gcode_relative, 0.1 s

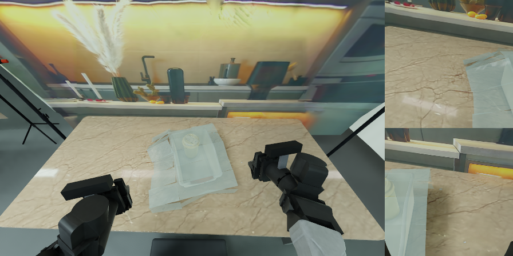R 356 -275 221, 90 18 -40, 19 -98 0, 44. L 251 198 227, 90 22 -38, 24 -97 2, 44. Camera 79 -45 700, 70 2 -72, 1 -100 -1

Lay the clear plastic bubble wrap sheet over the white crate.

T1 G91 G1 X0.0 Y0.0 Z0.0 A-0.1 B0.0 C-0.3 S43.9
T2 G91 G1 X-0.2 Y0.1 Z0.4 A-0.3 B-0.1 C-0.1 S44.4
